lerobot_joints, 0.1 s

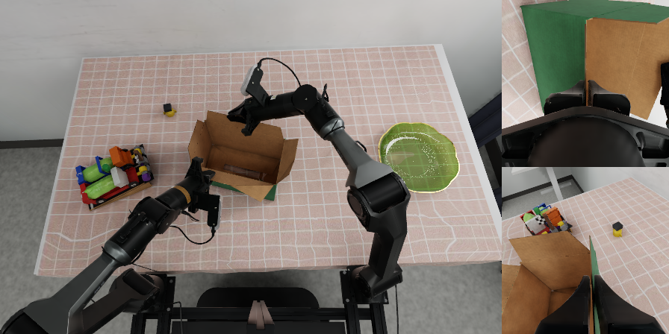R joints 24 116 -102 57 53 -70, 425 48 217, 18 82 -55, 95 -30 -13, 3. L joints -34 65 -41 0 23 76, 269 112 179, 61 -39 -69, 68 -19 71, 3. Camera -6 1 915, 37 0 -93, -4 -100 -2
{"right_j1.pos": 23.6, "right_j2.pos": 115.9, "right_j3.pos": -102.0, "right_j4.pos": 56.6, "right_j5.pos": 53.0, "right_j6.pos": -70.0, "right_grip.pos": 3, "left_j1.pos": -33.5, "left_j2.pos": 65.5, "left_j3.pos": -41.3, "left_j4.pos": -0.4, "left_j5.pos": 22.9, "left_j6.pos": 76.4, "left_grip.pos": 3}

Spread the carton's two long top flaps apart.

{"right_j1.pos": 24.1, "right_j2.pos": 117.9, "right_j3.pos": -104.8, "right_j4.pos": 54.9, "right_j5.pos": 53.7, "right_j6.pos": -68.5, "right_grip.pos": 0, "left_j1.pos": -29.1, "left_j2.pos": 64.7, "left_j3.pos": -41.0, "left_j4.pos": -8.6, "left_j5.pos": 22.6, "left_j6.pos": 85.9, "left_grip.pos": 0}
